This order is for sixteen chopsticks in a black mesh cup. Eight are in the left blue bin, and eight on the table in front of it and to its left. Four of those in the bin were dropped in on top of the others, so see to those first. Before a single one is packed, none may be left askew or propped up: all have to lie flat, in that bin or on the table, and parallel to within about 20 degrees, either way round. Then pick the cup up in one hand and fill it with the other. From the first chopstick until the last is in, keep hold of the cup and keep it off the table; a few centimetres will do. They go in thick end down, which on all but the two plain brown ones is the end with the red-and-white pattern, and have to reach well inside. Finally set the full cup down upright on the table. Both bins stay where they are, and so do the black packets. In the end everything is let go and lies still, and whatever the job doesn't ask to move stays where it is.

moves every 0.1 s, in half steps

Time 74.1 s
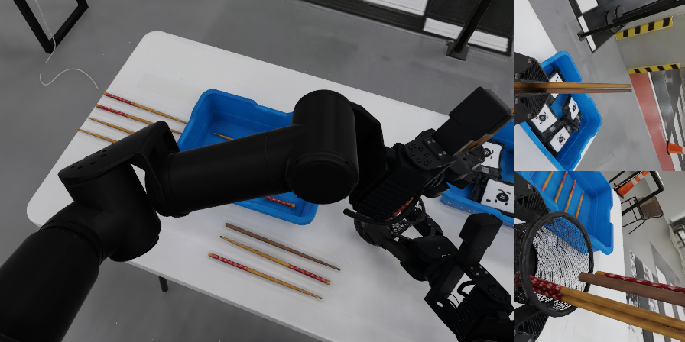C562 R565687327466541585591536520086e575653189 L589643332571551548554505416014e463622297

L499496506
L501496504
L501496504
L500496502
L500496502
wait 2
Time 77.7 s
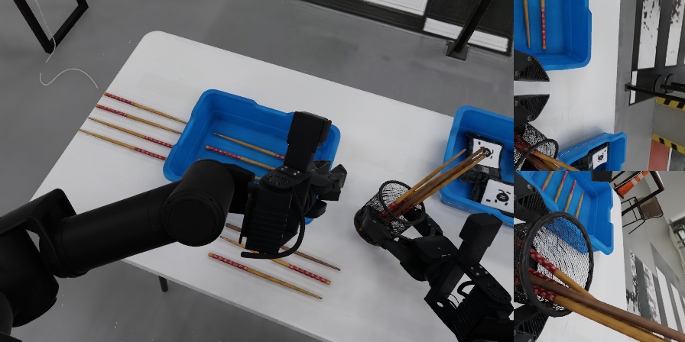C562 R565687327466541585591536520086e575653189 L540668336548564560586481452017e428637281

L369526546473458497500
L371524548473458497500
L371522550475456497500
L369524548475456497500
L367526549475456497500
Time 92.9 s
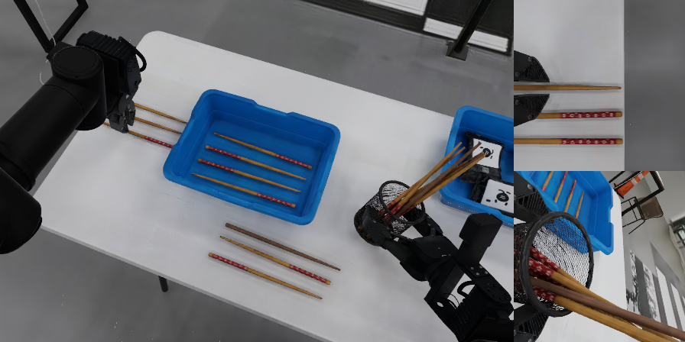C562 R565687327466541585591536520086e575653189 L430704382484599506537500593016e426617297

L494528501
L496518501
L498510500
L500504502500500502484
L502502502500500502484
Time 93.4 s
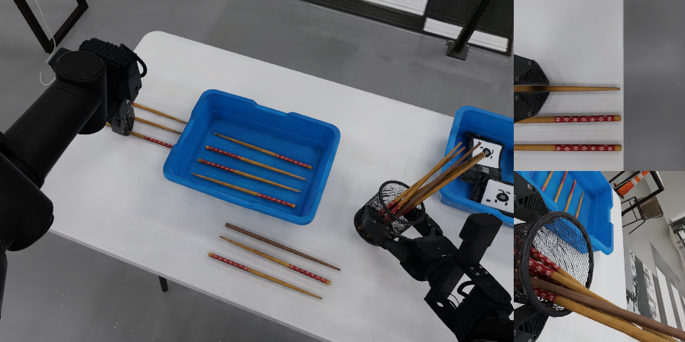C562 R565687327466541585591536520086e575653189 L429708382484599506536501593009e430617298

L502502502500502500491
L498500500500500500495
L500500500500500500495
L502500500500500500495
hold
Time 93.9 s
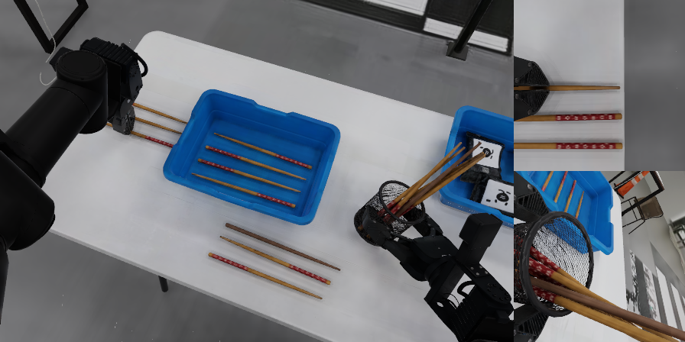C562 R565687327466541585591536520086e575653189 L430708383484598506536500593006e430617299

hold
L498480500500502500495
L496456501
L491412506504504499495
L489382508506508501495
L488366511508508500495
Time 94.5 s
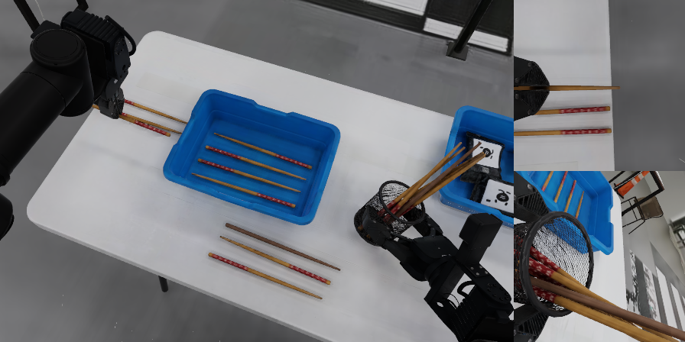C562 R565687327466541585591536520086e575653189 L428689383483598508540500591006e418613295

L494366509508508498495
L531384494514520499495
L571400480521530502495
L606440459521536504495
L617464452523540504495e463482477
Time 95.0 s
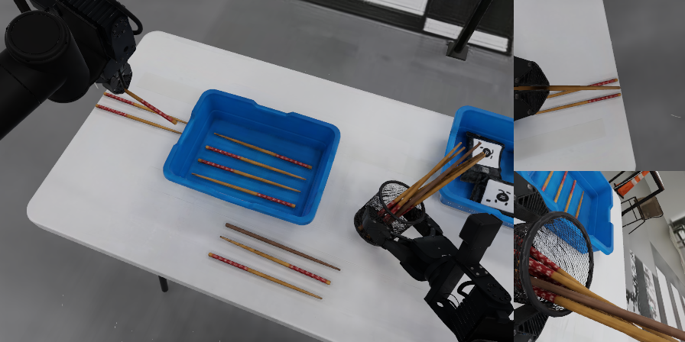C562 R565687327466541585591536520086e575653189 L443664378486595527560487579006e405607290

L622474449523542502495e473482485
L620472448523540504495
L624470449525540503495
L624474447523540504495
L626474446523540502495
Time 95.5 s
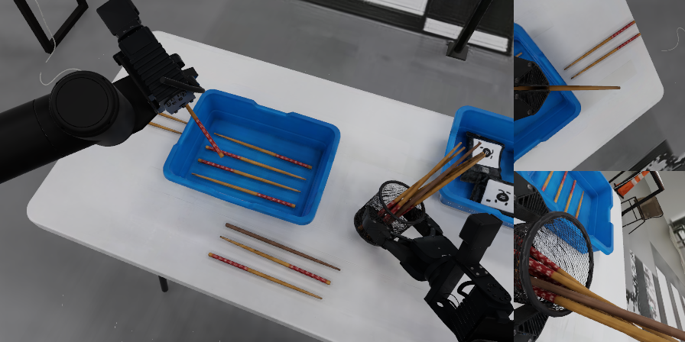C562 R565687327466541585591536520086e575653189 L474656366497586551584475548006e404607289

L628474446523540502495
L626474446523540502495
L626472446523540502495e537514521
L626468448523540504495e543512524
L628466448523540504495
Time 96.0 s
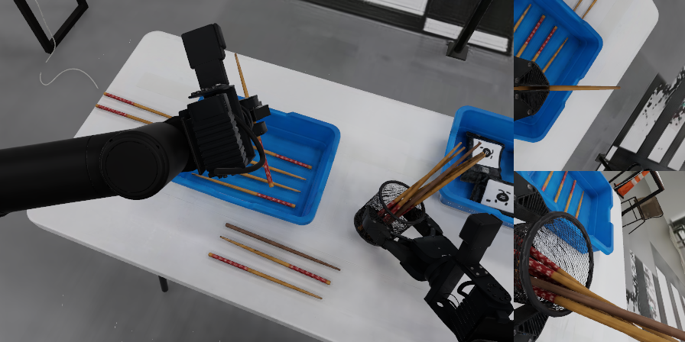C562 R565687327466541585591536520086e575653189 L506649353516573567595471509006e413612293

L626468448523540502495
L624468449525540503495
L624468449525540503495
L626468446523540502495
L622468449523538504495
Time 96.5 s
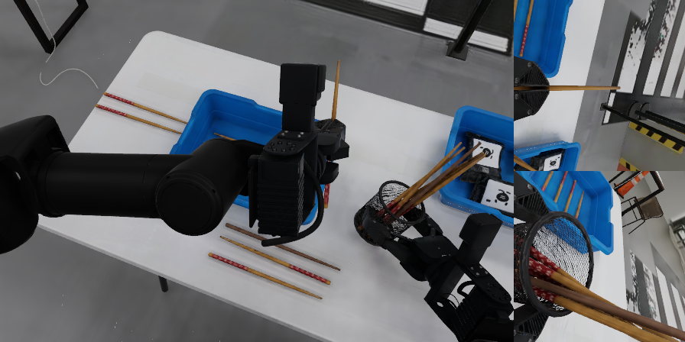C562 R565687327466541585591536520086e575653189 L535642341537560571593475472006e427616298

L623466451523538504495
L623466451525540503495
L621468454525540503495
L626486467527542503495
L629500485529546502495e567494507
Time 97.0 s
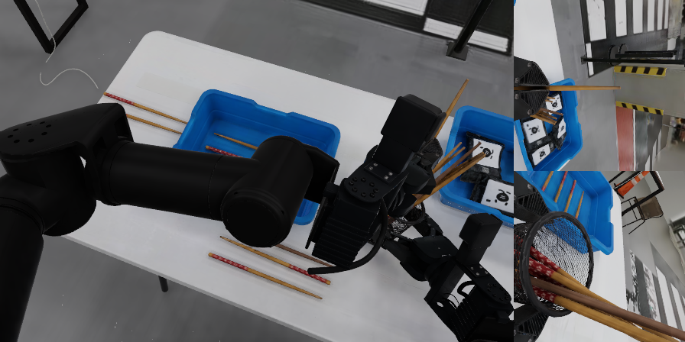C562 R565687327466541585591536520086e575653189 L569634328562544564575488435006e445614303

L604528510525540505495e547496503
L583542530524534506495
L551538531517522505495
L529526521509512502495
L514510511504506501495
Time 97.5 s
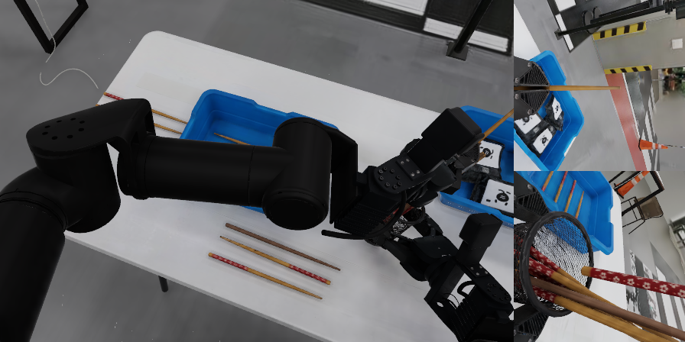C562 R565687327466541585591536520086e575653189 L588642332578536551554504416006e453613303

L504502507
L502496502
hold
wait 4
L491522496
L484542491
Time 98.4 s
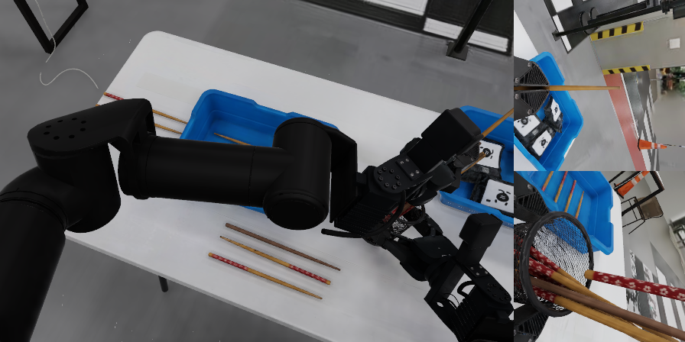C562 R565687327466541585591536520086e575653189 L588644333578535552554505416006e453614303

L472574483
L469584480
L467588478
L469582480
L477562486
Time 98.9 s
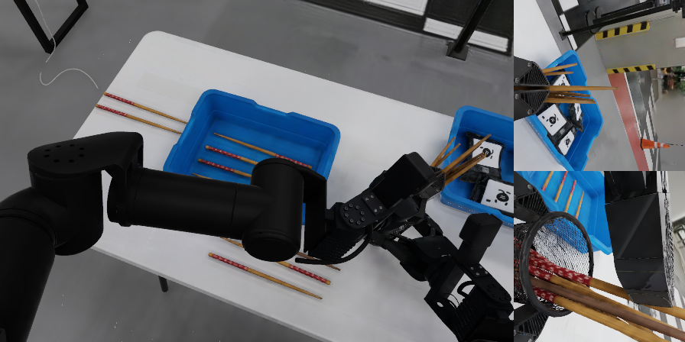C562 R565687327466541585591536520086e575653189 L581662328578535551553505416006e448622299

L484540493e486526482
L491518498500500500514e491518487
L494510499498498500511
L496502503500498500509
hold
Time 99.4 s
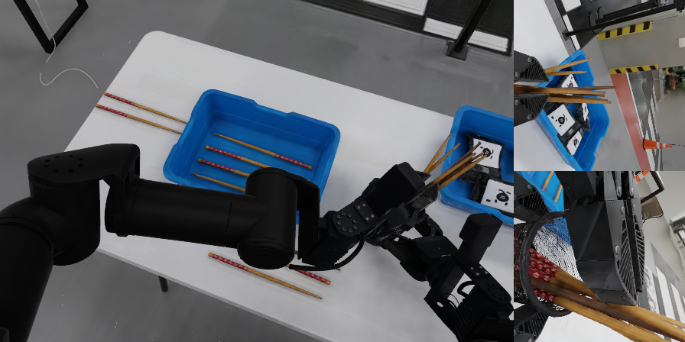C562 R565687327466541585591536520086e575653189 L580665328578536552553506416016e445624297

hold
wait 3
L484492489498500500500
L465484476498502502500
L428474467498506513500
L397468465498508519500
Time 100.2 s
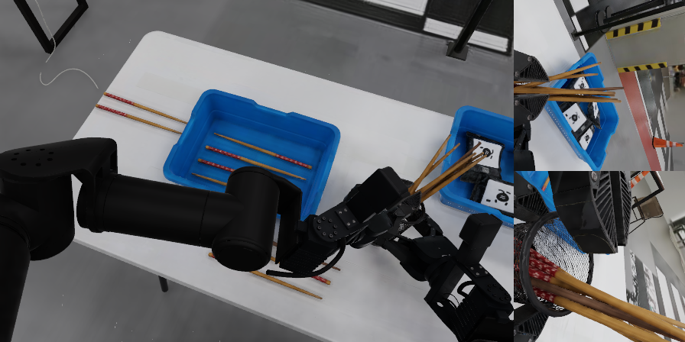C562 R565687327466541585591536520086e575653189 L568663323576542549551507414017e437620298

L388470510499512527500
L387488545497516537500
L386488574500516539500
L388490575500516539500e452432503
L387494577500514541500e466444503
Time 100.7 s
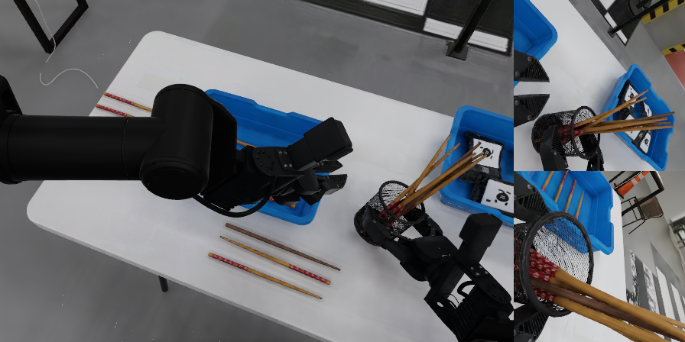C562 R565687327466541585591536520086e575653189 L538664333563569535532518407017e419601301

L389494579498514539500
L389494579498514539500
L385498580498514541500
L385502576498514541500
L384502574498514541500
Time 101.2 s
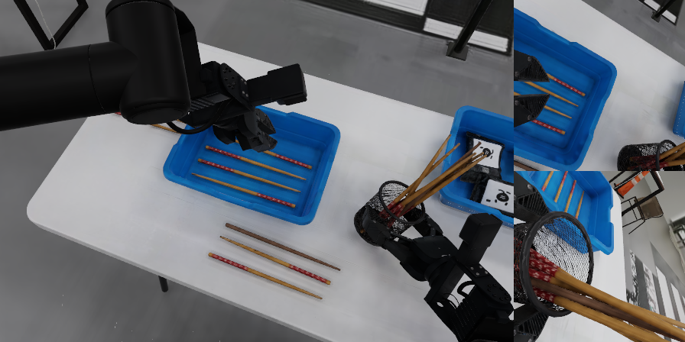C562 R565687327466541585591536520086e575653189 L508665352538590524510522403017e417588302

L383504570496514544500
L384504572496514544500e514464507
L384504572498514543500e516470507
L383508568496514542500
L383508568496516542500
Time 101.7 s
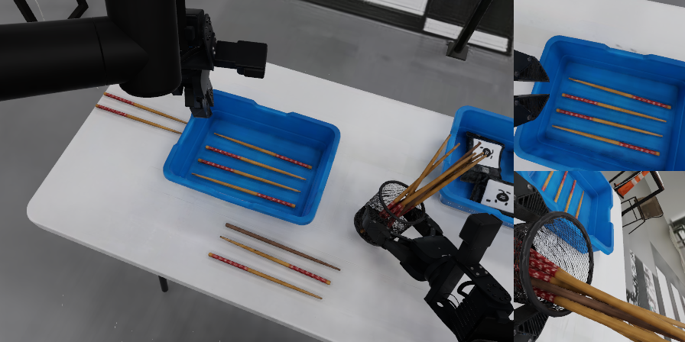C562 R565687327466541585591536520086e575653189 L482667367507598517489518402017e420579304

L378506571496514544500
L381516568495514546500
L385526568496514544500
L412566548497512537500e550544517
L434606529494510534500
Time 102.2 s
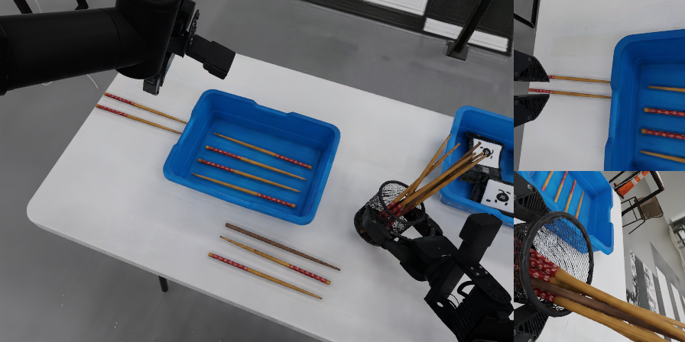C562 R565687327466541585591536520086e575653189 L452676386470594516469507405017e431581308

L470622502493508526500
L485608499498506519500
L493576495498504511500
L491548496497502507500
L494520501
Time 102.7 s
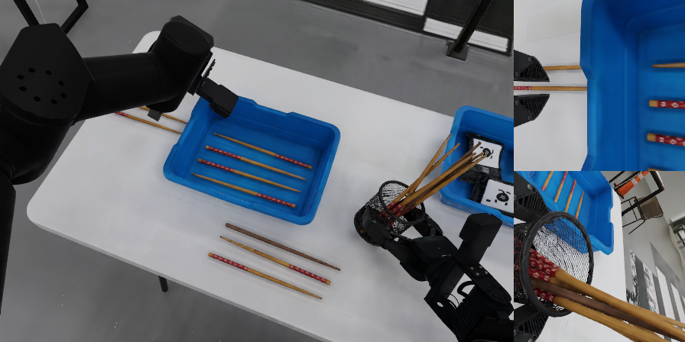C562 R565687327466541585591536520086e575653189 L450696386460590516464500407017e443595309

L498508500
hold
hold
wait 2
L494516501
L488530502
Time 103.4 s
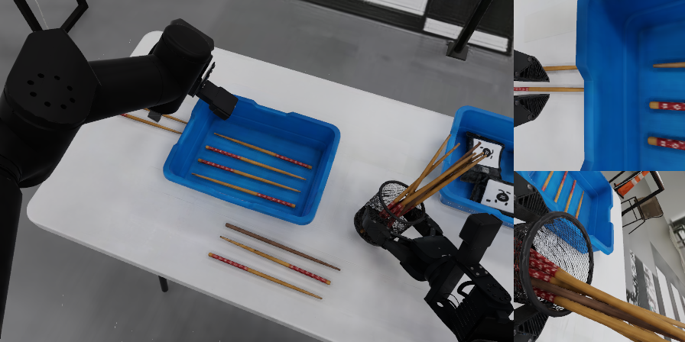C562 R565687327466541585591536520086e575653189 L449698386460590516464500407017e445598308

L484540501
L486540503
L488534502
L488526502
L492516502
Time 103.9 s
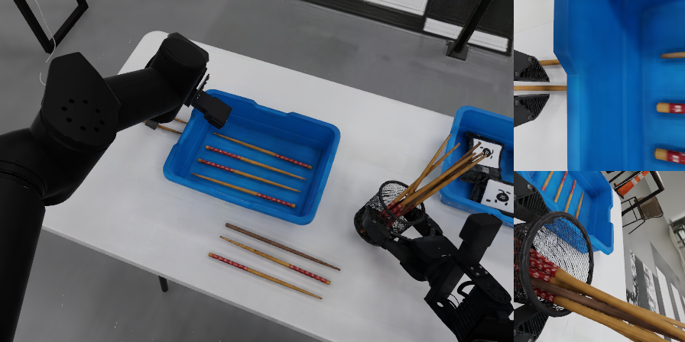C562 R565687327466541585591536520086e575653189 L445707387459590516464500407017e449605307

L496510501
L500506500500500500484
L500502500500500500484
L502500500500500500491
L502500500500500500495
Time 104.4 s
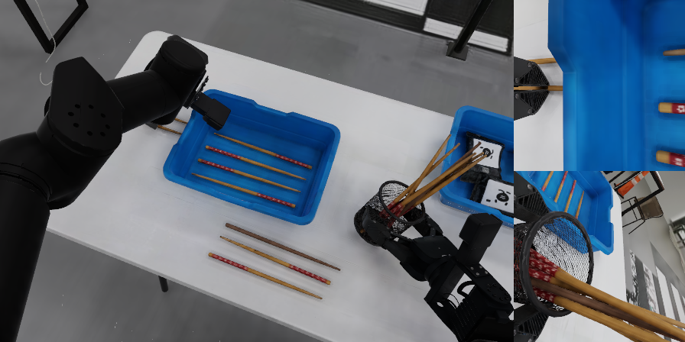C562 R565687327466541585591536520086e575653189 L445708387459590515464500407006e449605306

L502500500500500500495
L500500500500500500495
L498478502
L496454503500498498495
L491406508
L489374508502498498495
L493356514
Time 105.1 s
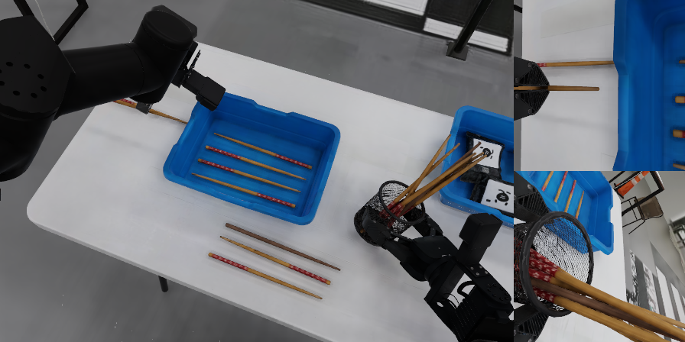C562 R565687327466541585591536520086e575653189 L443692387460590514466499406006e440593309

L492356512501500496495
L499358506500498492495
L505358503500496488495e448438486
L553392479493492473495e458460486
L598428458487486456495
